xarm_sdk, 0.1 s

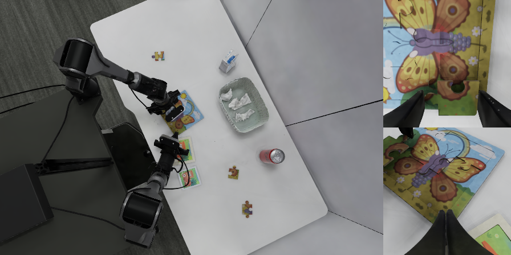R 253 -21 16, 53 60 -60, 75 -66 0, 0. L 267 105 31, 3 -6 -100, -98 -19 -1, 54. Camera 275 -124 1032, 5 10 -99, 91 -40 1
right.set_servo_cartesian([253.4, -21.1, 15.9, 179.7, -53.1, 49.1])
right.set_gripper_position(0)
left.set_servo_cartesian([267.2, 105.2, 31.3, -179.2, -3.6, -79.1])
left.set_gripper_position(460)

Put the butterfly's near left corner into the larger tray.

right.set_servo_cartesian([253.5, -21.1, 15.9, 179.7, -53.1, 49.1])
left.set_servo_cartesian([267.6, 101.5, 30.1, -179.4, -2.0, -79.6])
left.set_gripper_position(434)
